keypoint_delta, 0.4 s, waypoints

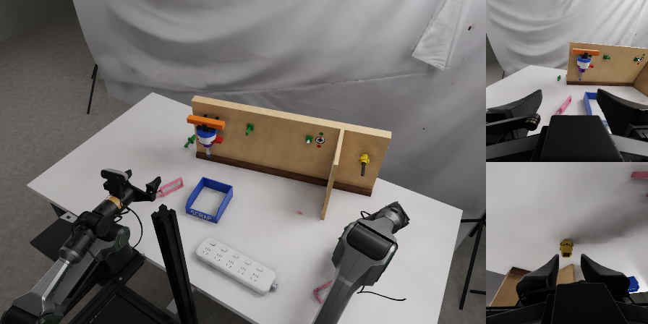R 335 959 656, -21 90 38, -89 -1 -46, 39. L -302 826 769, 37 18 91, 93 -9 -36, 100. Camera 1018, 0 70 71, 100 0 0

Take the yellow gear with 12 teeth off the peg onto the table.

R532432470507481535506506501
